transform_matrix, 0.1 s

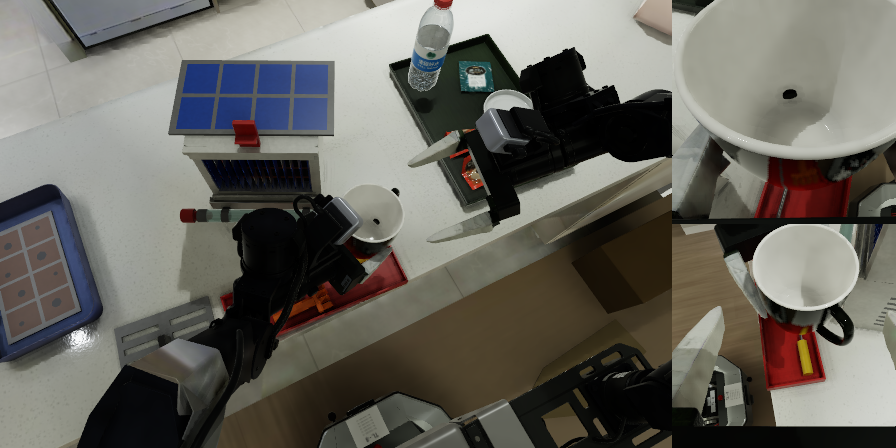R 338 -156 231, 19 90 -40, 98 -21 -3, 99. L 353 -75 165, 23 -88 -41, -96 -26 1, 84. Camera 174 48 717, 34 -16 -93, -42 -91 0
right matrix: 0.110 0.976 0.186 0.338 0.381 -0.214 0.900 -0.156 0.918 -0.029 -0.396 0.231; gripper: 0.099
left matrix: 0.119 -0.965 0.235 0.353 -0.395 -0.263 -0.880 -0.075 0.911 0.012 -0.412 0.165; gripper: 0.084

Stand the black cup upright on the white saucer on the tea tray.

right matrix: 0.110 0.976 0.186 0.338 0.381 -0.214 0.900 -0.156 0.918 -0.028 -0.395 0.231
left matrix: 0.092 -0.976 0.200 0.346 -0.408 -0.220 -0.886 -0.082 0.908 0.000 -0.418 0.165; gripper: 0.058
